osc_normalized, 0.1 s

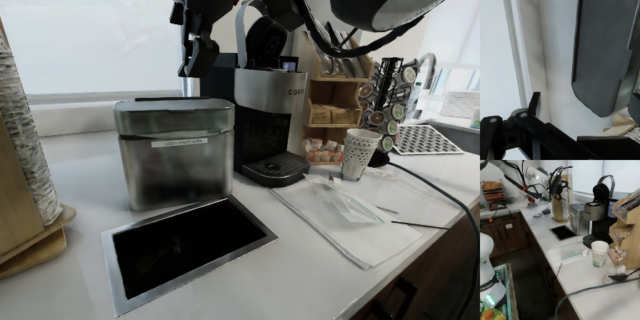R 673 333 325, 84 -3 -54, -53 11 -84, 88. Camera 276 489 319, 74 -53 -41, -57 -82 5

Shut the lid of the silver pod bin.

[0.000, -0.001, 0.002, 0.000, 0.000, 0.000, -1.00]
